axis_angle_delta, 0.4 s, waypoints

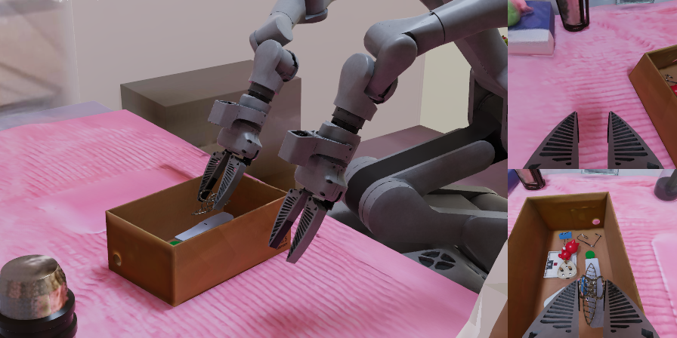R 648 220 105, 51 24 -82, 42 -91 -1, 45. L 595 559 151, 48 10 -87, 21 -98 0, 53. Camera 1016 1764 833, -27 -88 -38, -96 29 0

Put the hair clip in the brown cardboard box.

right position: 0.0 -0.1 -1.9; rotation: -0.96 -0.28 0.01 0.9; gripper: 0.0
left position: 0.0 0.0 0.0; gripper: 5.4
